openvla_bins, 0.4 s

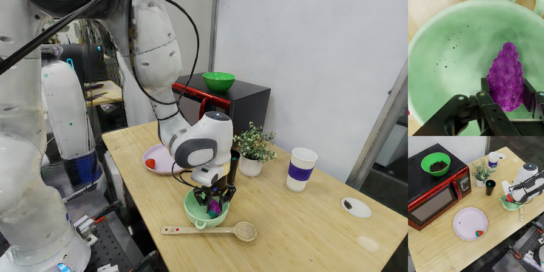R 34 247 711, 0 87 49, 98 -8 15, 40. Camera 598, 1 -87 -50

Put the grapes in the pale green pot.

128 128 128 127 127 127 148
